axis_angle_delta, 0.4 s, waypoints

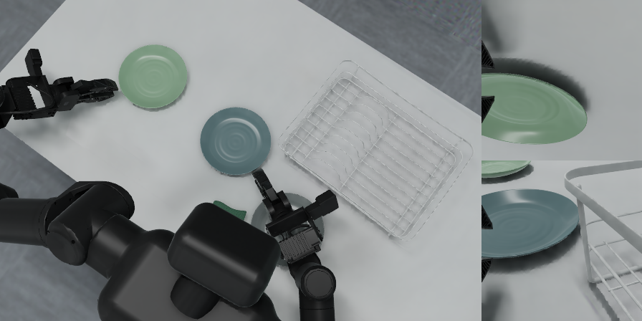R 323 69 58, 43 69 -58, -26 -52 -81, 26. L 307 531 49, 70 -41 -59, 51 -30 81, 25. Camera 26 -74 1433, 22 15 -96, 56 -83 0

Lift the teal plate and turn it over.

right position: 0.0 0.0 0.0; gripper: 2.6
left position: 2.1 -1.3 -2.2; rotation: -0.51 0.36 0.78 0.2; gripper: 2.6
